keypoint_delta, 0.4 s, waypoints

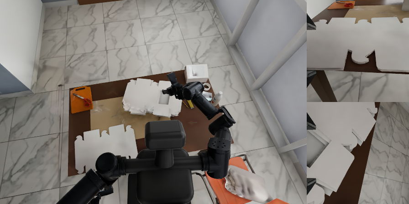R 108 1179 722, -30 77 57, 89 0 46, 79. L -387 1284 134, -17 62 76, 14 78 -61, 64. Camera 1361, 0 89 46, 100 0 0

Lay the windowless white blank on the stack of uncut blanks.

R500500500496500498504500502 L500500502500502498499494503
